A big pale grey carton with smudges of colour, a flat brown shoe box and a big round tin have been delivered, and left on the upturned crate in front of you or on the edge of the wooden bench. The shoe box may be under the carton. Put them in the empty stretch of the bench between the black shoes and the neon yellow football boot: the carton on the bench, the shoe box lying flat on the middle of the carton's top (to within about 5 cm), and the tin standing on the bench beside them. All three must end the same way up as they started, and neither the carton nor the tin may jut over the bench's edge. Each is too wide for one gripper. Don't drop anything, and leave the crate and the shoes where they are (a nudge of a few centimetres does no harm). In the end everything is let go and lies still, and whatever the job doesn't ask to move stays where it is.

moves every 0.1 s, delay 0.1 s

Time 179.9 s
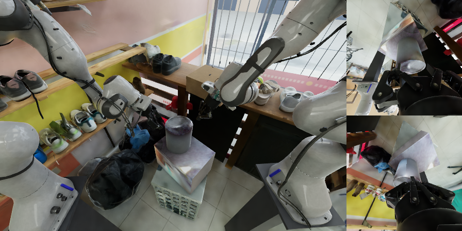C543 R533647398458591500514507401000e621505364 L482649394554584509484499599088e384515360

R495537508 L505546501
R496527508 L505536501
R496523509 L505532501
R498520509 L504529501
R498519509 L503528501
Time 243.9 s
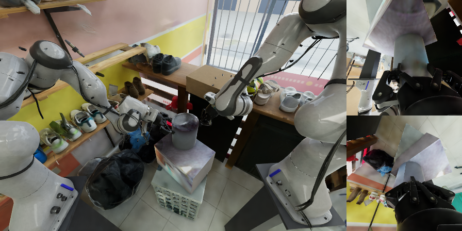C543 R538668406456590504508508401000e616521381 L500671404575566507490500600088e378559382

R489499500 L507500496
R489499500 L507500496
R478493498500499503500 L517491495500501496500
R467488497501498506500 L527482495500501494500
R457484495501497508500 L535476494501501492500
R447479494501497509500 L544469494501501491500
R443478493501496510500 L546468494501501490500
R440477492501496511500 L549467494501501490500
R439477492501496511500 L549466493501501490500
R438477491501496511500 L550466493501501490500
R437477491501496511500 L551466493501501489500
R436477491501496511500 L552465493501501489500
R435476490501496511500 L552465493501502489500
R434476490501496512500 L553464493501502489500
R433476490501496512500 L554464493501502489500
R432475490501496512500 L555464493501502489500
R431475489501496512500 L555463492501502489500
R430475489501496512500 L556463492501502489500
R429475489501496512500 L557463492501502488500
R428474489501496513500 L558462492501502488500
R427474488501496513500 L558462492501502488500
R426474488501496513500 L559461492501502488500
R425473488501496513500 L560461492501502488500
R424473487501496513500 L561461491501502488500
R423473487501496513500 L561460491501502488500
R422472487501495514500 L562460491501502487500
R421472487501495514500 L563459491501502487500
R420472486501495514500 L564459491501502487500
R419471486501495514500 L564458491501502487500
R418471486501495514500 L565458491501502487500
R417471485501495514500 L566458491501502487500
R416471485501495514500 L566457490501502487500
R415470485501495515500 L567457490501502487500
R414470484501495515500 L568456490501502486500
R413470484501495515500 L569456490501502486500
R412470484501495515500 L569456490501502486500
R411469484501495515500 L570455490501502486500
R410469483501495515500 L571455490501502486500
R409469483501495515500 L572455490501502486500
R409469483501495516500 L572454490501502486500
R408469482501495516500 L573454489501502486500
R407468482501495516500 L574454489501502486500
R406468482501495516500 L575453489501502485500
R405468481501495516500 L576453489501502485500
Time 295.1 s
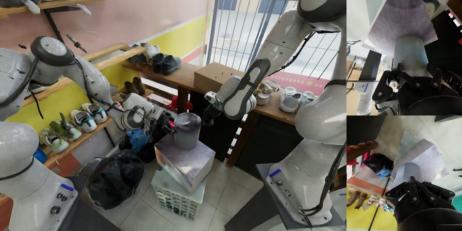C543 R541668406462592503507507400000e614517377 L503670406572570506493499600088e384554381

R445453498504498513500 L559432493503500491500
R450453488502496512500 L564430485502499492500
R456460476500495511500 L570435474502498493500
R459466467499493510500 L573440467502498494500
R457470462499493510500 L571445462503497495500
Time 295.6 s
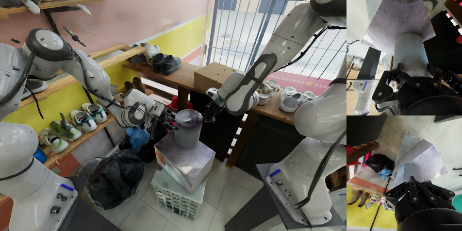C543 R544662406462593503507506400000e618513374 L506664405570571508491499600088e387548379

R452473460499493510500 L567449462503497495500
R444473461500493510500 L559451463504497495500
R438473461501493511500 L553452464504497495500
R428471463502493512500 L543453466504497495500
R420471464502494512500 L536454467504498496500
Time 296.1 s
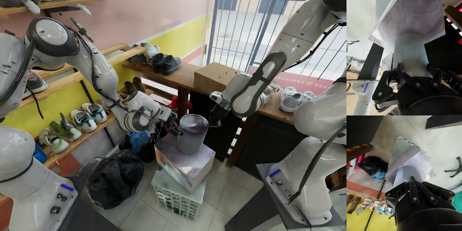C543 R549663395467594496511500401000e620510370 L511662393565575510487499599089e400538373

R408471469503495512500 L526457473504498496500
R400470474504496513500 L519458479504499497500
R394469482506496514500 L514460487504500497500
R390469489507497514500 L513460495504500497500
R389469497508498516500 L513461504504500496500
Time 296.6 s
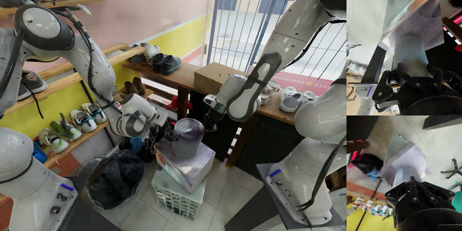C543 R542662387469595494515498401000e613508368 L503662384559580511484498599089e404530367

R388469503509499517500 L513461510504501495500
R388468508510500519500 L515461516504502494500
R389467512511500519500 L516462521504503493500
R391467514512500520500 L519463525504505491500
R500500500500500500500 L500500500500500500500
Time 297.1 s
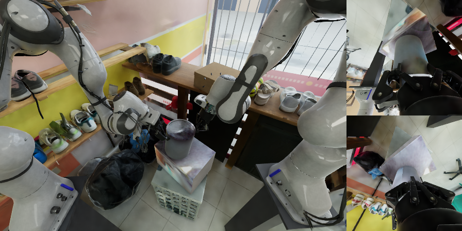C543 R531661388470595498516503401000e602508366 L492660385555583511484497599088e399525365

R500500500 L500500500500500500500
R507502497 L508497497
R509502499 L510494499
R508501500 L509495499
R507501500 L509495500
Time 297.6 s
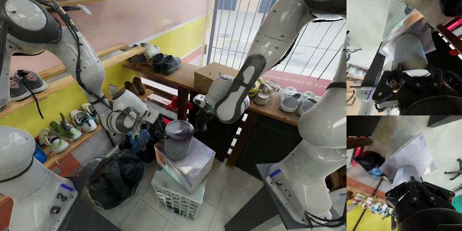C543 R529661389470595498516503401000e601508366 L490661386554583511484498599088e397524365

R507501500 L508495500
R511501501500501500540 L501495499
R515501501500501500540 L494495499
R512504499499501503540 L490502498500502499500
R508507498498502505540 L487509497499504500500
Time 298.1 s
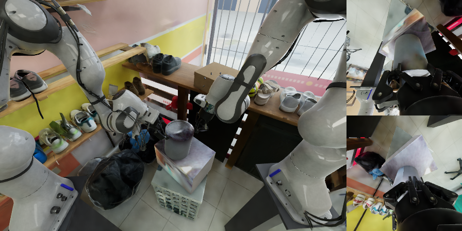C543 R530661389470595498515503401017e602508366 L490661386554583511484497599088e397524365

R505507497499501505540 L488508497499504500500
R500512496498502508540 L489511497499505500500
R496515495498502510540 L491512496499506499500
R495516495498502512534 L492514495499506499500
R497514495498501510524 L493513495499505499500
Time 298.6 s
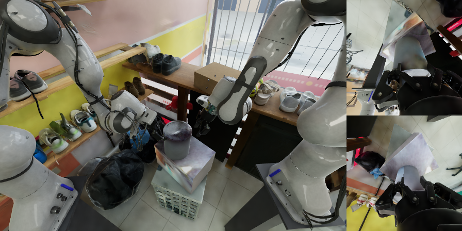C543 R530663389464593498510502401065e604511370 L487663386554584509487498599088e396525366

R498513496498501509515 L494513495499505500500
R497511497498501508505 L494512495499505500500
R495510498499501508500 L493512495499505500500
R494510498499501509500 L493512495498505500500
R493511499499501509500 L492512495498505500500
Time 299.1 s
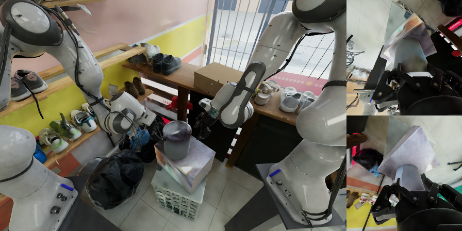C543 R529667388457590497507500400085e607518378 L486665386554584508489498599088e395527368

R495510500499500508500 L493511495498505500500
R497508501500500506500 L494509496499504500500
R498505501500499504500 L494508496499503500500
R499503501501499503500 L495507496499503500500
R499501501501499503500 L495506496499503500500
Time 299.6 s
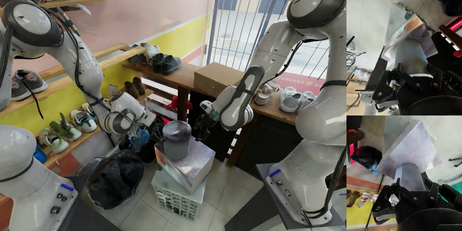C543 R528669387452588496505498400085e610523382 L486667385554584506490499600088e394528369

R500501501501499503500 L495506496499503500500
L495506497
R501502499 L496504498
L498502499
hold
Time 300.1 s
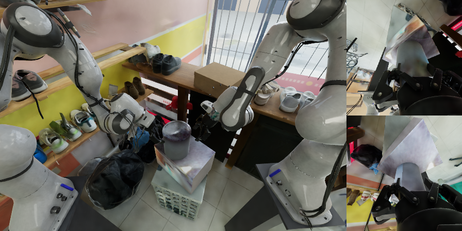C543 R528670388450586496506499400085e611525384 L484669384553584504493500600088e393529370

L500497502
L500496503
L500497502
L499498501
L499498500
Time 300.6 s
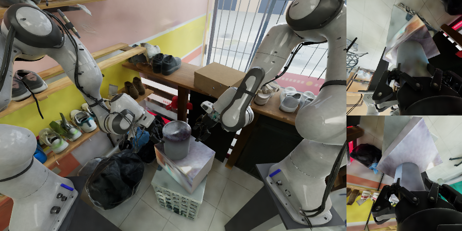C543 R528670387449586496506499400085e611525384 L485669384554584504493500600088e392530370

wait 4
R492499501 L498500502
R486498502501499499500 L497501503
R481499502 L497502503
R481500502 L497503504500500502500
R486501501 L497503503
R489502500499501497500 L501503503
R491503499498502497500 L504503503
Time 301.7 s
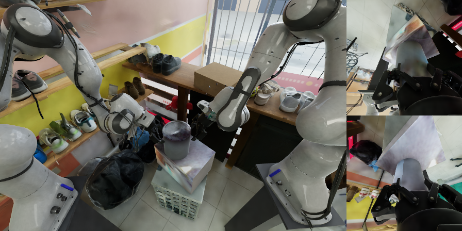C543 R523669388448586497509502400085e608525384 L484669385554584504493500600088e392530370

R491503499498502497500 L507503503
R490503499498502497500 L509503502
R490503499498502497500 L511503501
R489503498498501497500 L511503501
R490503497498501498500 L511503500
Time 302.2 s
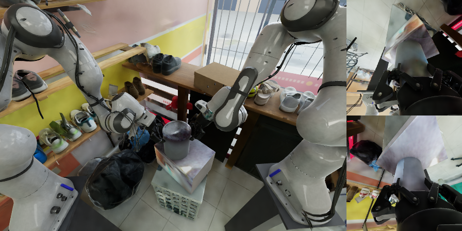C543 R520669389449586498508502400085e605525383 L485669386554584504493500600088e393530370

R491502496 L511503499
R491502496 L510502498
R491502496 L510502498
R491502496 L510502498
R491502496 L510502498
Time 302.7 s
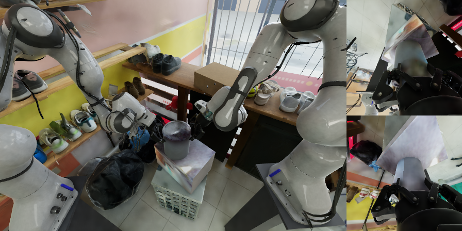C543 R520669389449586497507501400085e605525383 L485669386553585504493500600088e393530370

R491502497 L510501497
R491502497 L510501497
R491502497 L510501497
R491502497 L509501496
R491502497 L509501496
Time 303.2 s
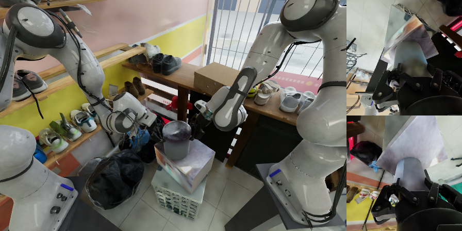C543 R520669389450586497507501400085e605525383 L486669387552585505492499600088e394529369

R491501496 L509500496
R491501496 L509500496
R484495498499500501500 L516493499500501497500
R477488500500500504500 L523486502501501495500
R470481501501500505494 L530478504503501493494
R463474502502500507494 L537470506504501492494
R461469503503500508494 L539464507504501491495
R459465504503500508500 L543458507505501490500e499492495
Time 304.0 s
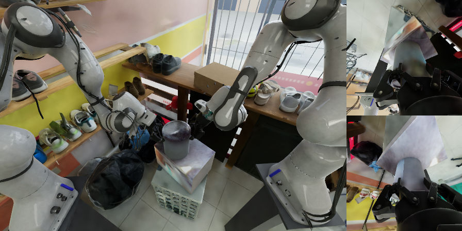C543 R520668389450586498507502400080e605524382 L484669387552585505492499600082e394528369

R460459504503500508500 L544449507505501490500
R459451503502500508500 L544442506505501490500
R459453512502500508500 L543444514505501488500
R459458520502499507500 L543449522504500486500
R459465528502499507500 L543457529504500484500
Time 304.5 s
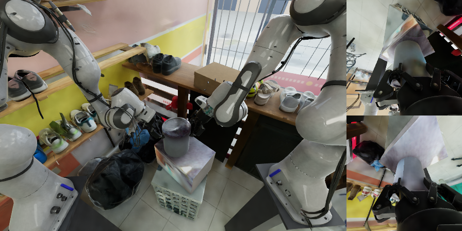C543 R520663392450587499507503400079e608521380 L485663390553584506492497600082e391526368

R458470534502499507500 L543464534503500483500
R459473538502499507500 L543469538503500482500
R460475539501499507500 L543473539502500482500
R460477540501499507500 L543475540502499481500
R459478540501499508500 L542476539502499481500
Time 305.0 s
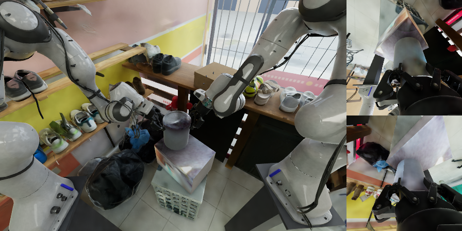C543 R521660403452588498508503400079e613519380 L486659401559580508491497600082e382529371

R459480540501499508500 L541476539503499481500
R458480540501499509500 L541476539502499481500
R458480541501499509500 L540475539502499481500
R458480541501499509500 L540474539502499481500
R458488530501499509500 L539483529502500483500
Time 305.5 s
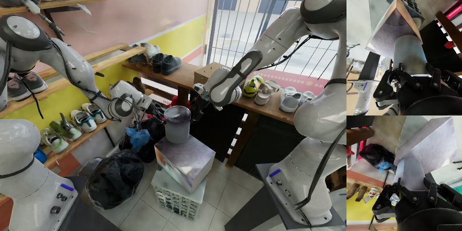C543 R522660415454589498509502400079e617522382 L487659412566574509490497599082e373539376

R457497519501499509500 L538492518502500485500
R460506507500499508500 L535502506501501488500
R462511499499499508500 L533506499500501490500
R462507498500499507500 L532501498501501492500
R466503500501499506500 L527499499501501493500
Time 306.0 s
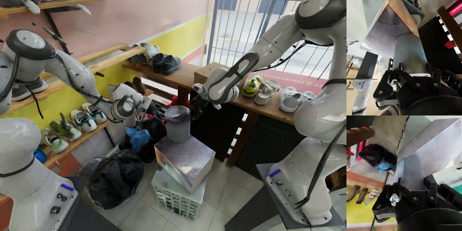C543 R522665421454589495510500400079e619527385 L488665418571570508489500599082e368551379

R470500502502499506500 L523496500502500495500
R472499501501499505500 L519498499501501496500
R473499501501499505500 L517499499501501496500
R476500501501499504500 L514500499501501497500
R478500501501499504500 L512501498501500497500
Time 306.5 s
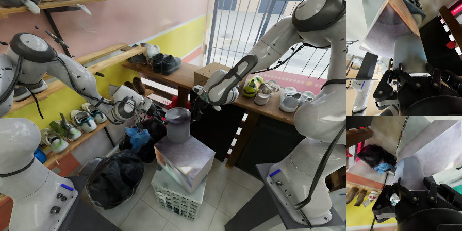C543 R523667421454589495510499400079e619529387 L489667418571570507489500599082e368553380

R481501502501499503500 L509503498
R483502502501499503500 L507504498501500498500
R486503502 L504506498
R487503502 L503506498
R486503502 L503506498
R486503502 L503506498
R486503502 L503506498
R486503502 L503506498
R486503502 L503505498
R486503502 L503504498
R485502502 L502502498
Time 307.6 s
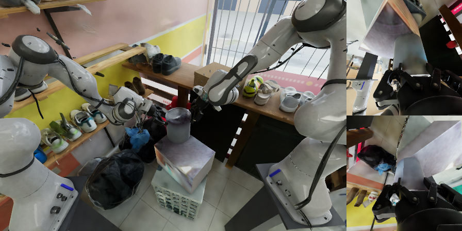C543 R524668421455589495510499400079e619529387 L489668418572569508489499599082e368555380

R485502502 L502501498
R485502502501499503500 L502499498
R485502502501499503500 L501499498
R484502502501499503500 L501499498
R484502502501499503500 L501499498
R484502502501499503500 L501499498
R484502502501499503500 L501499498
R484502502501499503500 L501499499
R484502502501499503500 L501499499
R484502502501499503500 L501499499
R493501502501499502509 L497498499500500500506
R499500502501500501509 L494498499500500500506
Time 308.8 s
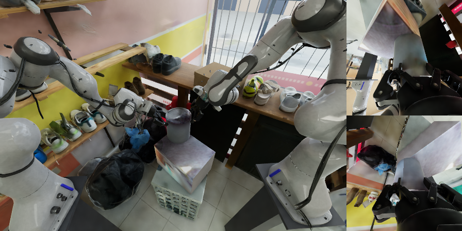C543 R524668421455589495510499401080e619529387 L489669418573568508489499599083e368556380

R504500502500500500508 L490498500500500500505
R510501502 L485499504
R510500502 L485499504
R510501504506499502500 L486499501501494497500
R509502505511498505500 L486500500501490494500
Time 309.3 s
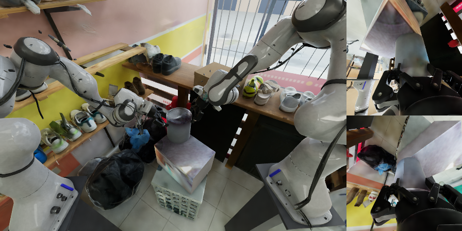C543 R524668421454589495510499401088e619529387 L490668417573568508491499600088e368557380

R509503504513498506500 L487500499501488493500
R509505505515498507500 L487502498501486492500
R507506503516498508500 L487503498501485491500
R506507501515497508500 L486503498501485491500
R506508498510497505500 L486503501501489494500
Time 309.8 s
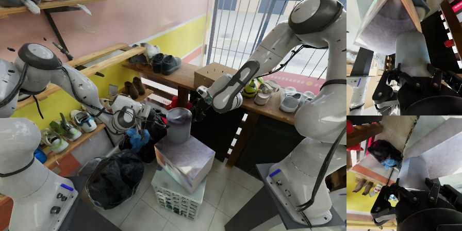C543 R525667424447584509511517402088e618530388 L490668414577561517479499598088e366563381

R506507498506498503500 L485502503500492496500
R506506499503499501500 L485501506500495499500
R505504499 L485500507501497500500
R505504498 L485499508501497500500
R505504498 L485499508501497500500
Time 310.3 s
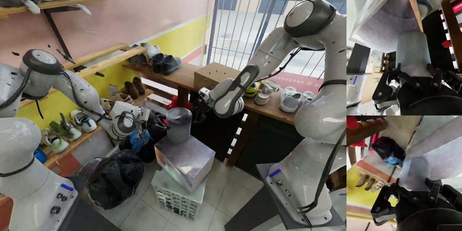C543 R525668424444582513511523403088e617532389 L491669412579557522473501596088e365568381

R505504498 L485499508501497500500
R504503498 L488500506
R502502499 L492500504
L497500501
hold
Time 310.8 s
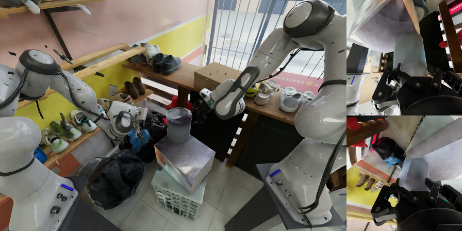C543 R526669423444582514512524404088e617533389 L487669414579557524471500596088e362568381

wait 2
R498500500 L502500501
R496500500 L503500501
R492500499 L507500503
R490500499 L510500504
R488500500 L512500505
R491501502 L510500506
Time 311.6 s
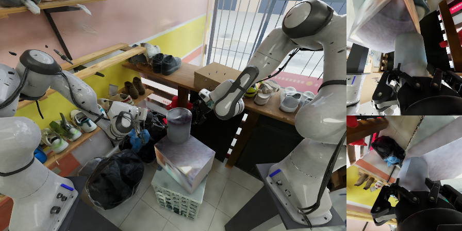C543 R524669422444582513513524404088e615533389 L488669414579557524471500596088e363568381

R491501504 L510501507
R490501504 L510501508
R488501503 L510501508
R489500502 L508501507
R490500501 L506502506497498500500
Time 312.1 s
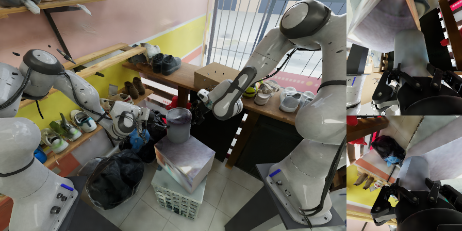C543 R523669422444582514513525404088e614533389 L491668415579557524473498596088e366568381

R490500501 L504502505497497500500
R491500501 L503502505497497500500
R491500501 L503502504497498500500
R491499501 L503501504497498500500
R491499501 L504501504497498500500
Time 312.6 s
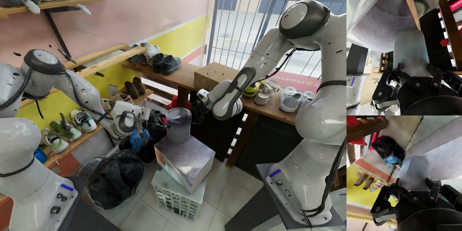C543 R523669422444582514513525404089e613533389 L491669415579557524472498596088e366568382

R491499501 L504500503
R491498501 L504500503
R491498501 L503499503
R490498501 L503499503
R490497501 L503499503
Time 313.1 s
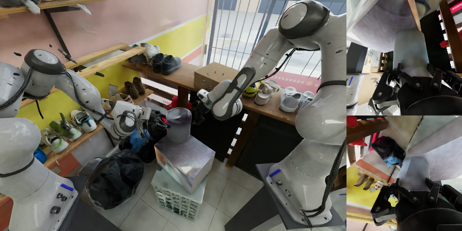C543 R523670423445582514512524404089e613533389 L491669415578557524471500596088e367568382

R490497501 L503499503
R490497501 L503499503
R490497501 L503499503
R490497501 L503499503
R490497501 L503499503
R481489498500499504500 L511487502502501498500
R472480495501498506500 L518476502503501495500
R467472496502498508494 L523465504504501493494
R462463498503498510494 L527455506505501492494
R461458497503499510494 L527450506505501493495
R500500500500500500500 L500500500500500500500
R500500500500500500500 L500500500
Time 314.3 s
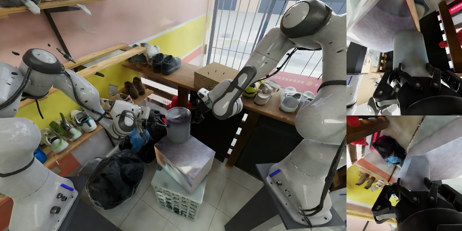C543 R523668424444581515512526404083e614532389 L490668416578557525470500595083e366567381

R499501499 L500502499
R497497501 L498501501
R496497501 L498501501
R497496501 L498501501
R499497502500500501506 L495502500500500500506
R502497502499500501506 L493503499500500500506
R505498503499500502505 L490505498500501500505
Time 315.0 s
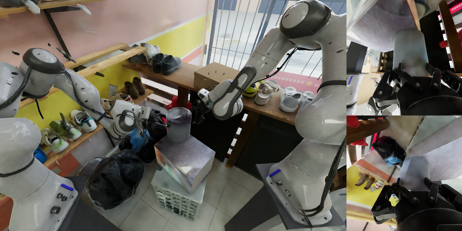C543 R524669423444582514512525404084e613533389 L490668416578557524470500595083e366567381

R510499503 L489506494
R510499503 L489506493
R509500503 L490505493
R507500501 L491503493
R506500500 L492503493
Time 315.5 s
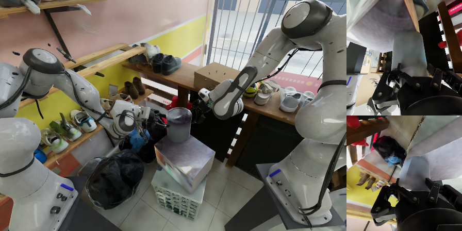C543 R524668424443581515511525404089e615533389 L489669417578558525469500595088e366567381

R505499500 L492502493
R506499500 L493502493
R506500500 L495501494
R506501499 L497500495
R504502498 L500499497
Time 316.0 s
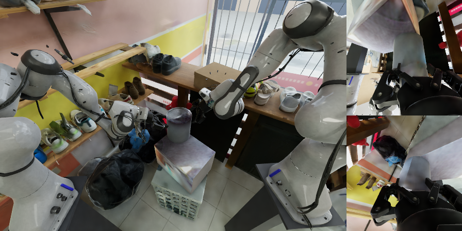C543 R525668424442580515511525404089e617533389 L488670416578558524470501595088e364568381

R501501497 L501499498
R500500497
R500500498
R500500499
R501500500
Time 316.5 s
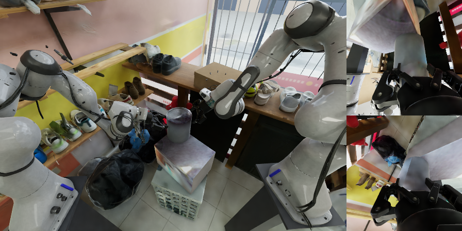C543 R525668424442581514512525404089e618534390 L487670415578557523471501596088e363568381

hold
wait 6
R502501499500501499500 L503500502
R503503499499501498500 L505500503
R498502498 L509500504
R495502499 L511501505
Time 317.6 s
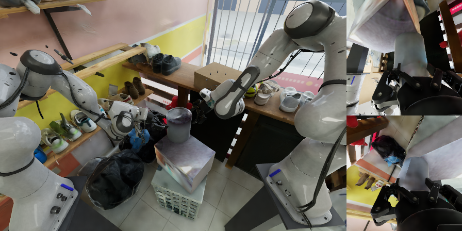C543 R525669423443581513512524404089e618534389 L488669415579557523471500596088e363568381

R492501499 L512501506
R492501501 L510502505
R492500502 L510502505
R491500504 L509503506
R489500503 L510503506
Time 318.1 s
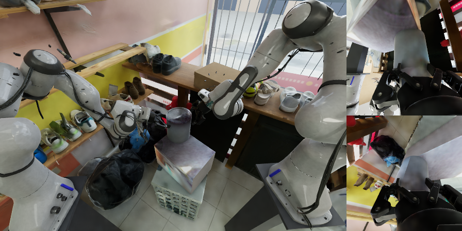C543 R524669422443581513512523403089e616534389 L491669415579557523472499596088e366568381

R488500503 L509502505
R488500502 L508502504
R488499501 L508502504
R489499501 L508502504
R489499501 L508502504
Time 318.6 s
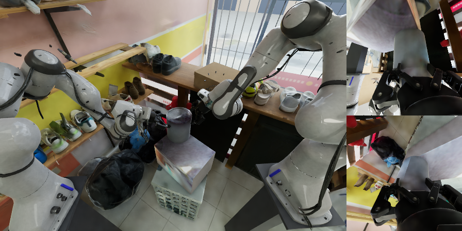C543 R523669423444582513512523403089e615533389 L492669416579557524472499596088e367568382

R489499500 L508502504
R490499499 L508501504
R490499499 L508501504
R490499499 L508501504
R490499499 L508501504
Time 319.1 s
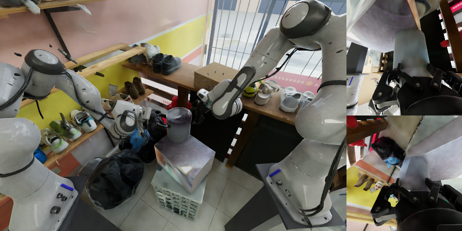C543 R523669423445582513512524404089e613533389 L492669416578557524471500596088e367568382

R490499499 L508501504
R490499499 L508501504
R490499499 L508501504
R490499499 L508501504
R484493496500499503500 L512494503501499499500
R479488493500498505500 L516486501501500497500
R473480494501498507494 L522476503503500495494
R466472495502498509494 L527467505504500493494
R464466496503498509494 L528459506504500493494
R459461497504498510500 L532454506504500492500
R457455494503498510500 L530448504503500494500
R456449491503498510500 L529442501503500495500
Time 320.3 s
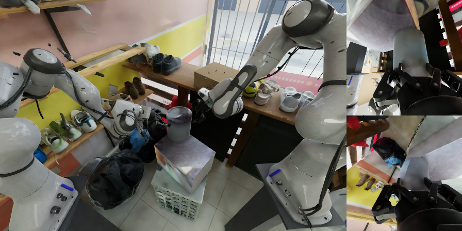C543 R524668424445582514512525404083e614532388 L491668417578557525471499596083e367567382

R450451482502498510500 L523445492502500496500
R446456474501498510500 L517449484501501497500
R440463465500499510500 L512458476500501499500
R443468468500499509500 L515462479
R440471466501499509500 L513466477500502500500
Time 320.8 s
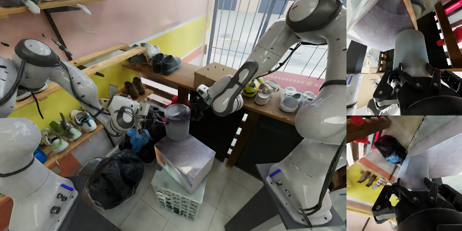C543 R521662423444581515512527404083e613527385 L488662415576560526469497595083e367558380

R437471465501499510500 L510467476500502501500
R442471470502499510500 L515467482e509472494
R439471469502499510500 L513467481501502500500e510469493
R437471468502500510500 L511467480501502501500
R433470465502500510500 L507468478501502502500
